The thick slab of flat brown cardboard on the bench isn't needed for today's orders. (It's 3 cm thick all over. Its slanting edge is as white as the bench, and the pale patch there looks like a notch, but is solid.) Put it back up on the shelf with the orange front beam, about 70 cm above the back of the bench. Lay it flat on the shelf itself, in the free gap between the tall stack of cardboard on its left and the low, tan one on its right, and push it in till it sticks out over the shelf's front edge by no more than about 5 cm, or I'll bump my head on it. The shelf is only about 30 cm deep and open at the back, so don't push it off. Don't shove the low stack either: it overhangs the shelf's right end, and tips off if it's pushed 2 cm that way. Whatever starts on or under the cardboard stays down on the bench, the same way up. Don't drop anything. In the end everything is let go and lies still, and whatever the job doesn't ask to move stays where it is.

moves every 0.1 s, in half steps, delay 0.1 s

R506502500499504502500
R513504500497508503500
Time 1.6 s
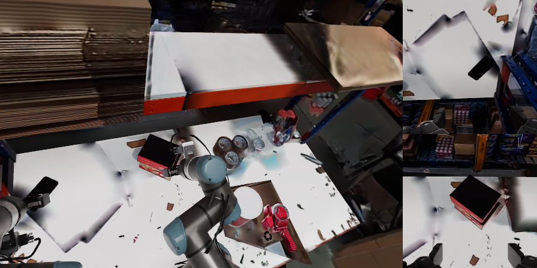C552 R530698353484589543593498537088 L417691308480586547407499463088

R534508500494520506500
R551514500489530509500
R578520500484546511500
R601528501480560515500
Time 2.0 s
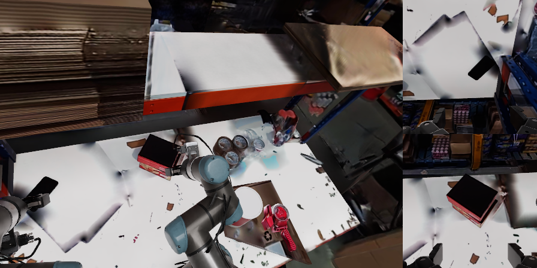C552 R533699353485590542595501531088 L417691308480586547407499463088

R622532500477574518500
R637534501477584520500
R648538498474590521500
R652540497474594521500
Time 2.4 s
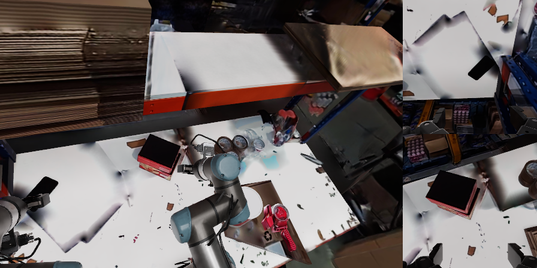C552 R546703354490592537600509502088 L417691308480586547407499463088

R655540496477594520500
R657542495477596520500
R660542493479596518500
R661542492480596517500
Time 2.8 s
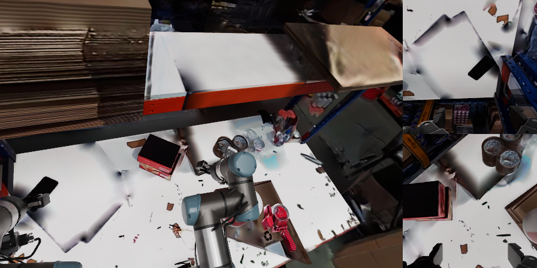C552 R567708353496596529589516458088 L417691308480586547407499463088

R662542488480596517500
R662542486482594515500
R665542485482594515500
R666542483483594513500
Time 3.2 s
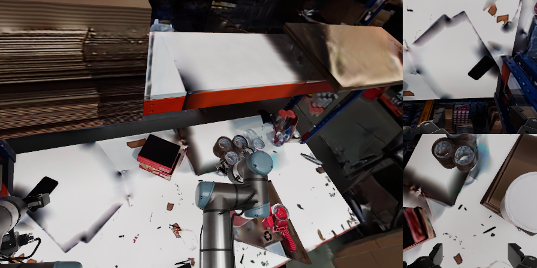C552 R587713352500598522565517426088 L417691308480586547407499463088

R666542483485594514500
R664542480486596512500
R665542478486596512500
R665542478487596513500
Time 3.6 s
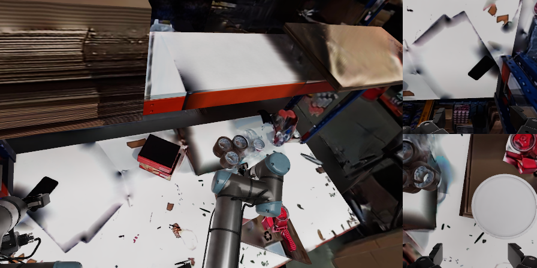C552 R604718351502599516535514407088 L417691308480586547407499463088

R665544478488594511500
R665546478488594511500
R666548476489594509500
R666550476491594508500
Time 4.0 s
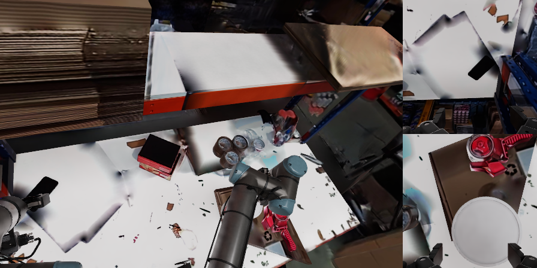C552 R626724348502600509491509401088 L417691308480586547407499463088

R666554476491594508500
R666558476492594506500
R666562476492592506500
R666566474494592504500
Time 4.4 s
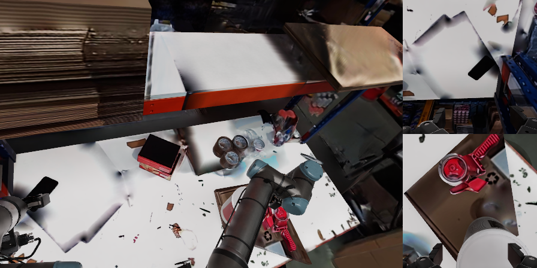C552 R646730345502600504453505412088 L417691308480586547407499463088

R664572474494592504500
R662576475495592503500
R655580475497588503500
R649582477497586503500
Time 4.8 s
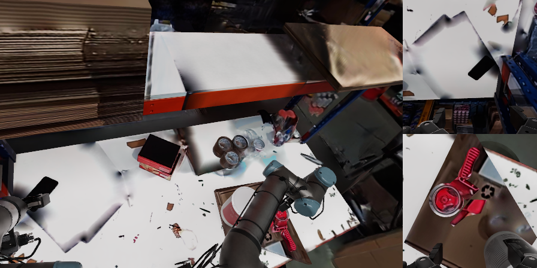C552 R665738342501600501424502435088 L417691308480586547407499463088

R631578480497574501500
R613572482499566502500
R587556486500550500500
R564544490500538500500
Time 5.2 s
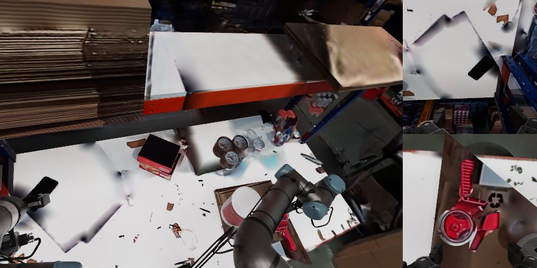C552 R679746340501600500409501459088 L417691308480586547407499463088

R540528494500524500500
R524516497500514500500
R513510498500508500500
R509504499
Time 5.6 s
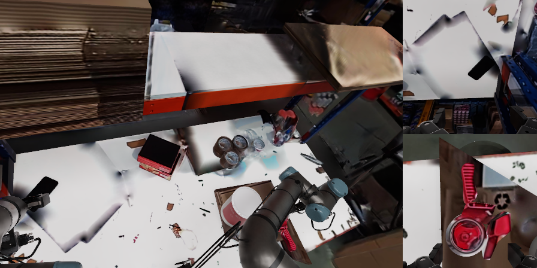C552 R685751339501600500405501470088 L417691308480586547407499463088

R504502499
hold
hold
hold
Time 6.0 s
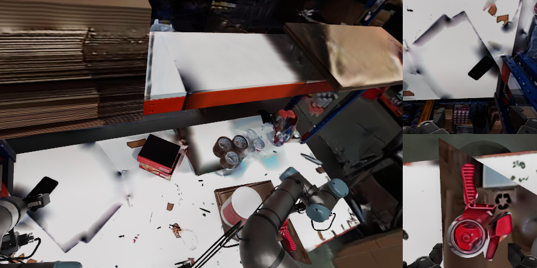C552 R685751339501600500404501471088 L417691308480586547407499463087

hold
R502508492500498500481
R505516485500498500481
R512536462500498500481
R517556440
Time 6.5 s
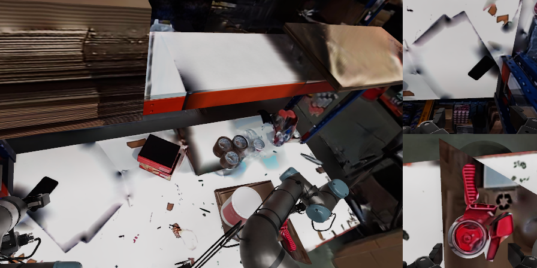C552 R686751339501600500404501471084 L417691308480586547407499463087

R526584414499498502487
R532606395
R530618401499496502500
R526624414
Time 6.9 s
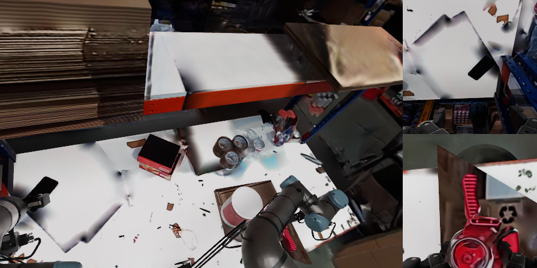C552 R690762328501600500404501470068 L417691308480586547407499463087

R516606440
R508588463
R502558480
R499536489
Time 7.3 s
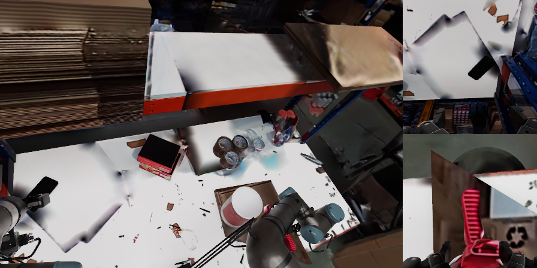C552 R692774321500600500405500469068 L417691308480586547407499463087

R497520495
R499510497
R498506499
hold
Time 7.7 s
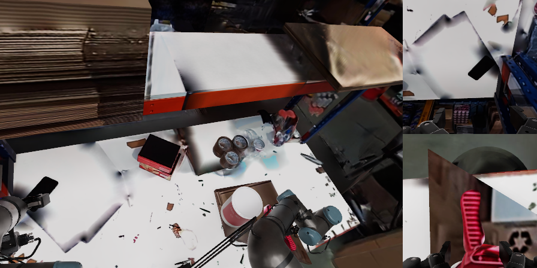C552 R692776321500600500405500469068 L417691308480586547407499463087

hold
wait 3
R500508500
R500516500
R500540500
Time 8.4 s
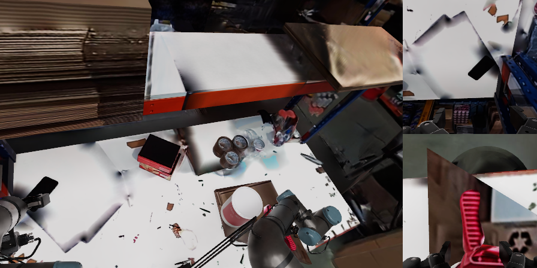C552 R692777321500600500405500469068 L417691308480586547407499463087

R500562500
R500570500
R500572500
R500562500
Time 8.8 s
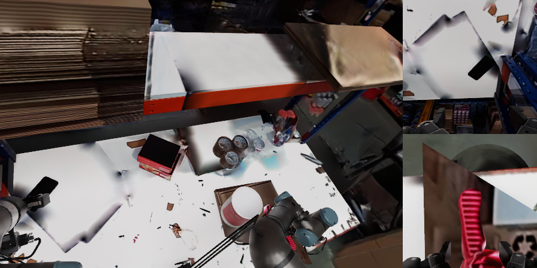C552 R692783321500600500405500469068 L417691308480586547407499463087

R500550500
R500534500501500498460
R500520500501500498460
R500510500501500498460
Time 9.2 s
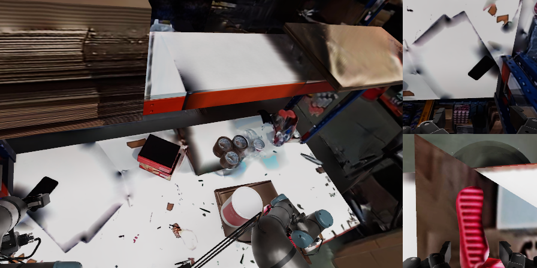C552 R692790321500600500405500469068 L417691308480586547407499463087

R500504500
R500502500500500500460
R500502500500500500460
R500500500500500500462
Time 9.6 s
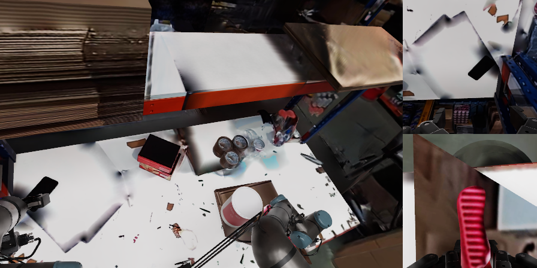C552 R692790321501600500405501469039 L417691308480586547407499463087

R500500500500500500462
R500500500500500500462
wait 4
R500494500
R500486500
R500470500
R500454500
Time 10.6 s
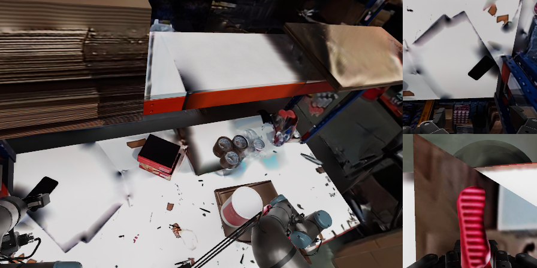C552 R692790320501600500405501469039 L417691308480586547407499463087

R501448503
R503450503
R503462503
R503472503
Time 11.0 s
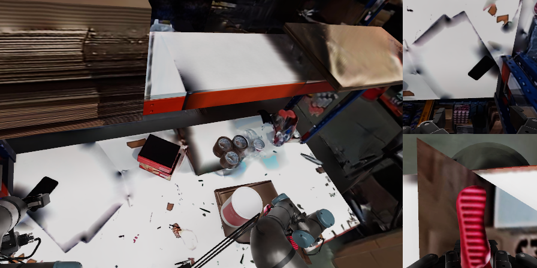C552 R691785320500600500405500469039 L417691308480586547407499463087

R503482503
R504486501
R504488501
R502490501
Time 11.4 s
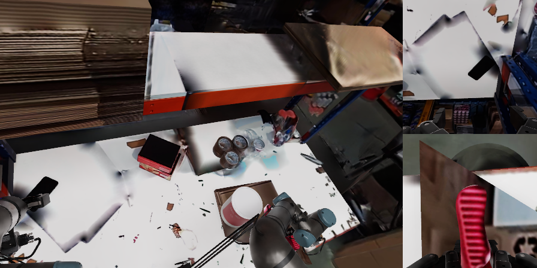C552 R691784320500600500405500469039 L417691308480586547407499463087

R502492501
R502494501
hold
hold
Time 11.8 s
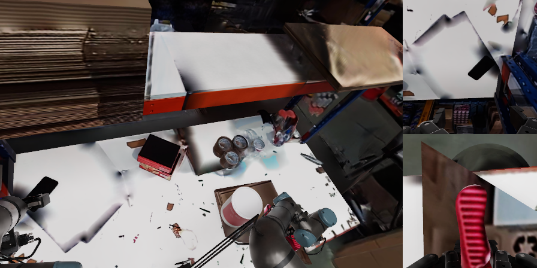C552 R692783321501600500405501469039 L417691308480586547407499463087

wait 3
R510502503
R519502506
R544502514
R566504524
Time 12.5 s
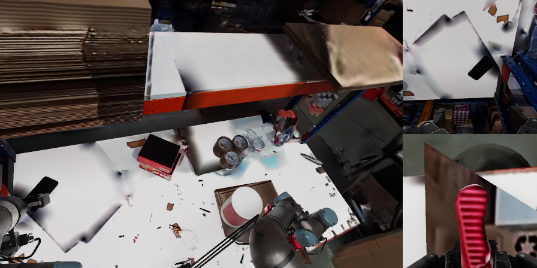C552 R693782321501600501405501469039 L417691308480586547407499463087

R587504531
R602504536
R610504538
R616504538
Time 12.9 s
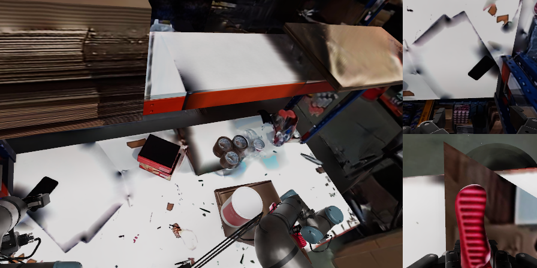C552 R702782324501600501405501469039 L417691308480586547407499463087

R616504538
R614504537
R608506537
R600506535
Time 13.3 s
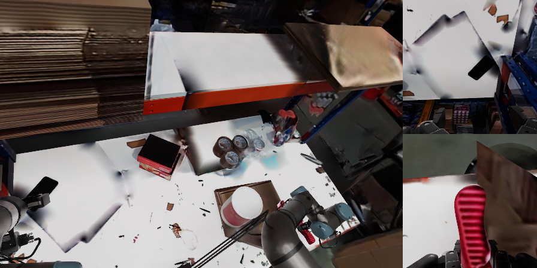C552 R718782330501600501405501469039 L417691308480586547407499463087

R594506533
R591506530
R591504530
R589504529
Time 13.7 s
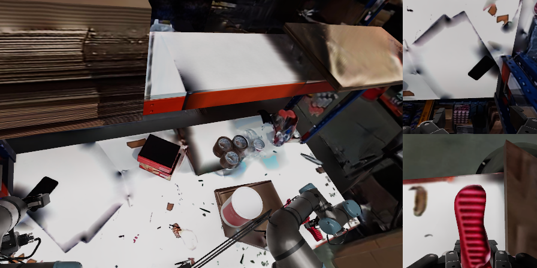C552 R730782334501600501405501469039 L417691308480586547407499463087

R589504529
R589506531
R583518523
R579530517
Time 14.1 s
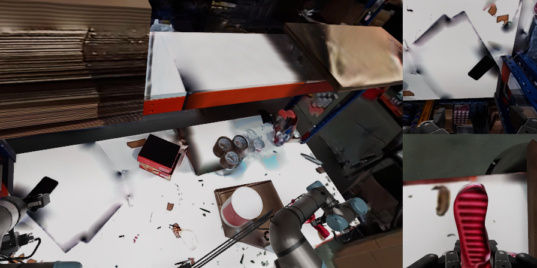C552 R740782337501600501405501469039 L417691308480586547407499463087

R559552505
R542568493
R525574487
R515574486
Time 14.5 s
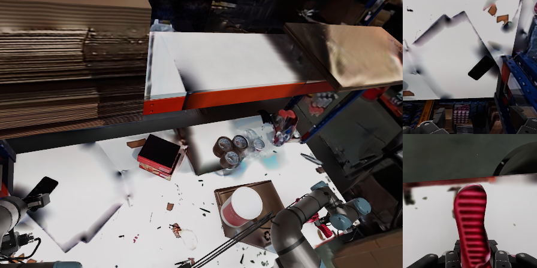C552 R747787338501600501405501469039 L417691308480586547407499463087

R508564490
R502554492
R499540496
R499526497
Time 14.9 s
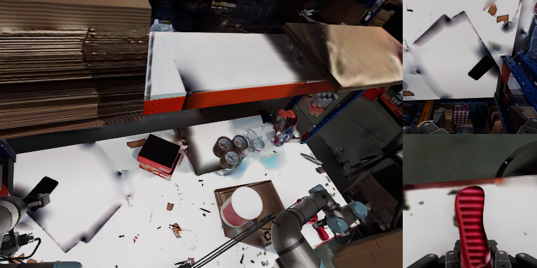C552 R749794336501600501405501469039 L417691308480586547407499463087

R499518497
R498512499
R498510499
R498510499
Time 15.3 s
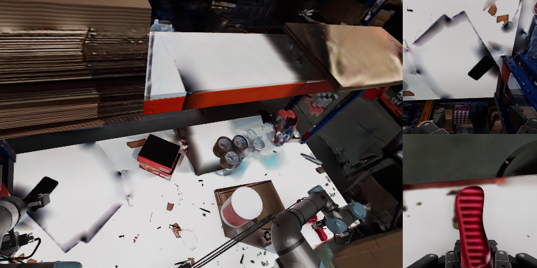C552 R749795336501600501405501469039 L417691308480586547407499463087

R498508499
R498506499
R498504499
hold
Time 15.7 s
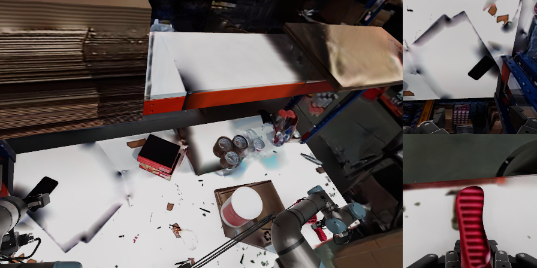C552 R749796336501600500405501469039 L417691308480586547407499463087

hold
hold
hold
R500498500500500500524 L509504505
R500498500500500500524 L518506510498498499500
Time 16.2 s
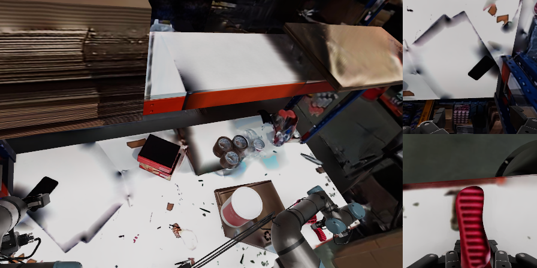C552 R748797336500600500405501469039 L417691308480586547407499463087

R500498500500500500524 L543516523495496496500
R500498500500500500524 L565524532491492495500
R500498500500500500524 L602536548489488490500
R499498502500500500510 L631544562487486487500
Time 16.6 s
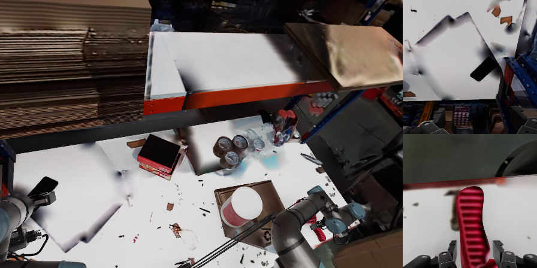C552 R748797336500600500405500469058 L421693311481587545408499461087

R502488501 L658548569487482483500
R502478501 L676552572486480479500
R495448496499500502500 L688556570483478475500
R486422491501498504500 L693556565482476471500
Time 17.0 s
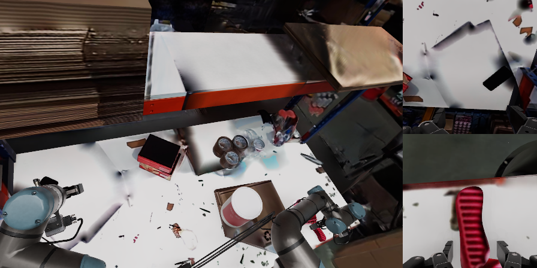C552 R748796336500600500405500469062 L439698319484591539411503455087

R454396474502496513500 L698558558480476470500
R423382458506494521500 L699558553479474468500
R383382445509496530500 L701558549476474469500
R349390436511496537500 L702556545476474469500
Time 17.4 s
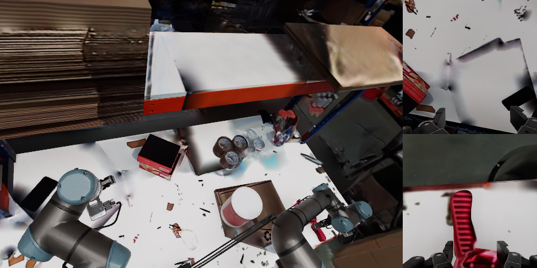C552 R744785334496600501405496468062 L462705326492595531417510446087

R322400446512504540525 L705554544476476469500
R304406457512510540525 L707554543476476469500
R296408480509520537525 L708552541475478469500
R294408500505528535525 L708552541474478470500
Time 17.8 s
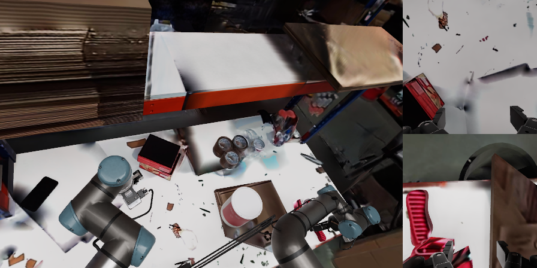C552 R721771327478597506407481469069 L489713333503598520425515435087

R296406519500536532519 L708552539474480470500
R297406535496542530500 L708552539474480470500
R298406543494544530500 L708552539473480472500
R298406545493544529500 L708552539473480472500
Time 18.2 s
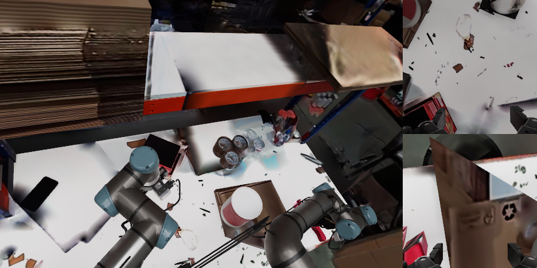C552 R700761329468594510407470480087 L511718337513599511432516428087

R297410543494544532500 L709552537473480472500
R294412538494542532500 L709552537471480472500
R291414533495540534500 L710552535471480474500
R291416528494540536500 L710552535471480474500
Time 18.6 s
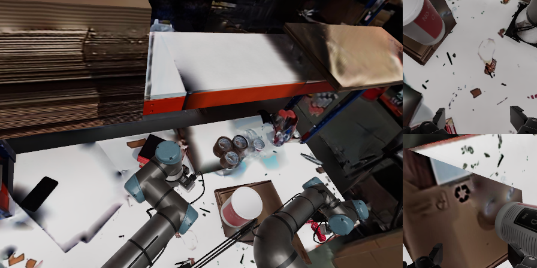C552 R672749335457589515410457500088 L539725342525597500442515420087

R298422526494540538500 L710554533470480475500
R307426525492542537500 L710554533470480475500
R331436522491540535500 L709554531470480475500
R355446520490538530500 L709556531470482475500
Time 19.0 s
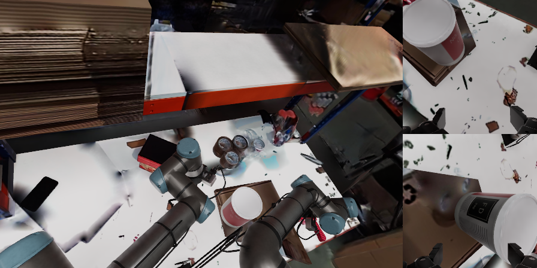C552 R648739338447582521419444516088 L564732347535593491450510414087

R390460514490530524500 L706554527470482475500
R420470512492524518500 L704554527470484475500
R449482507494516513500 L682548524474488477500
R471490505496510507500 L661544521477490480500
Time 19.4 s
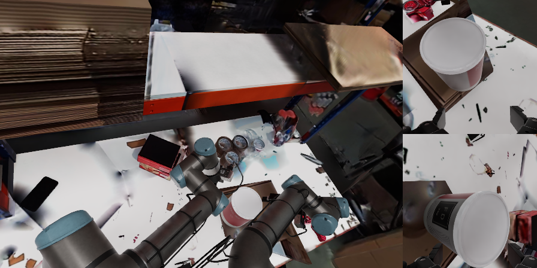C552 R636735340442578525428437528088 L588738350545587483457504410087

R484494503499504504500 L625534516482494484500
R491498501 L595526512487496487500
R496498501 L561516507492498493500
L537510504496498494500
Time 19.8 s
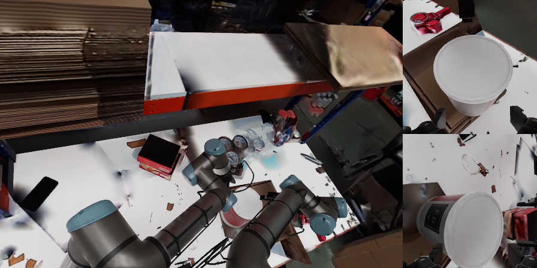C552 R634734340441577525429436530088 L602742352551583478460500408087

L521506501
L511504499
L506502500
L504502499
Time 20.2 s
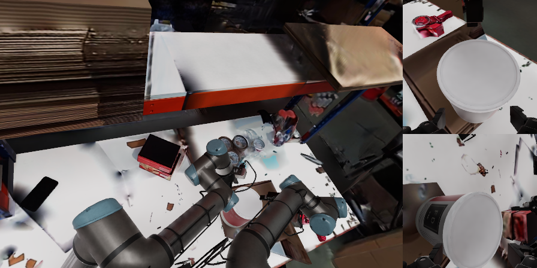C552 R634734340441577525429436530088 L604743352553582478461500408087

hold
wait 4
R498508499 L498508499
R496516499 L499518497
R492536498 L500542494
